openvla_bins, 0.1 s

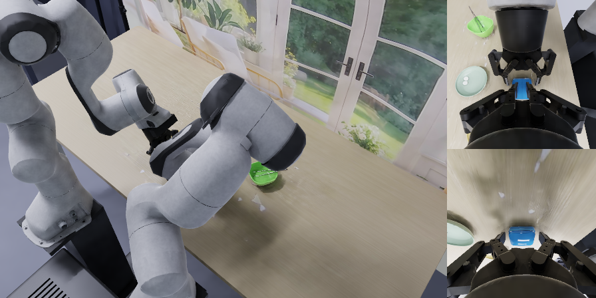R -150 78 1366, -40 31 86, -62 60 -50, 78. L -170 35 1339, 40 79 46, -62 61 -50, 20. Camera 1122, 0 -64 -77

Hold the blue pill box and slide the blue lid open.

128 128 128 128 128 128 234 128 128 128 128 128 128 60
